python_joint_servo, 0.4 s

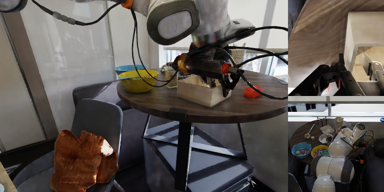R joints -36 28 -11 -88 28 139 -44, 582 -537 33, 45 -14 -88, 30 95 0, 36. Camera 80 -604 206, 74 56 -36, 58 -81 -6
arm.servo_j([-0.636, 0.491, -0.189, -1.542, 0.482, 2.425, -0.772])
arm.gripper.move(0.036)

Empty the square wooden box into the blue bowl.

arm.servo_j([-0.635, 0.492, -0.192, -1.522, 0.475, 2.409, -0.764])
arm.gripper.move(0.038)
